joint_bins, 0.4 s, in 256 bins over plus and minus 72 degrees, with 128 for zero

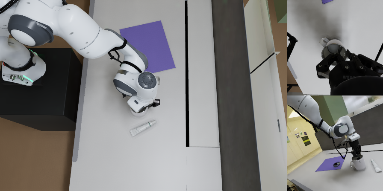R joints -4 42 -12 -109 11 149 68, 594 -182 71, -2 -1 -100, 100 -4 -2, 34. Camera 591 -474 1210, -1 29 -96, 100 1 0

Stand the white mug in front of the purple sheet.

128 128 128 129 128 127 129 0
